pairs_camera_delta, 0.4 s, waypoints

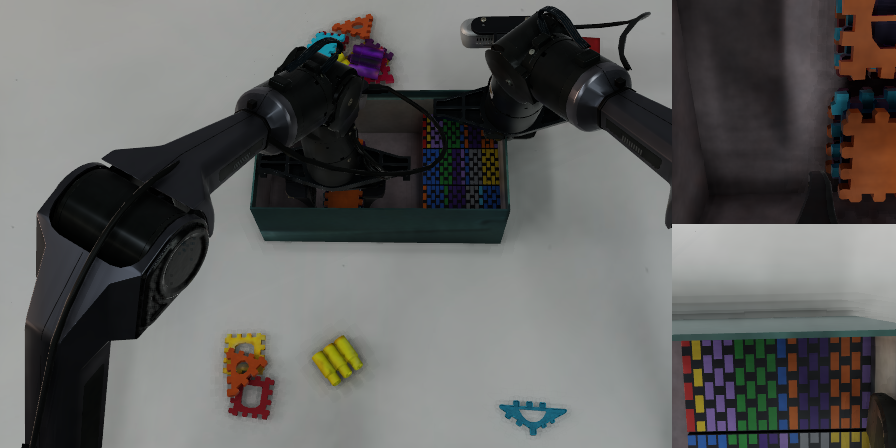R 195 -112 884, 9 17 98, 100 1 -10, 2. L 4 -33 892, 7 41 91, 100 2 -9, 57. Camera 856, -8 -40 -91

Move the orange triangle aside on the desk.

R: position x=+0 y=+0 z=+0 rotation rx=-0.1 ry=+0.0 rz=+0.0 grip=-2 | L: position x=-33 y=+17 z=-77 rotation rx=-2.4 ry=-2.0 rz=-1.6 grip=+5
